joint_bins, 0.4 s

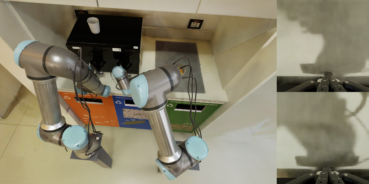R joints 124 -50 102 -173 -109 28, 577 147 21, 59 1 -81, -2 100 0, 1. L joints 79 -63 135 -196 -83 -10, 574 361 23, 59 1 -81, -2 100 0, 0. Camera -187 -8 991, 53 2 -85, 8 -100 3

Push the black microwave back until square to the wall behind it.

129 125 131 128 128 129 0 127 124 131 130 128 127 0
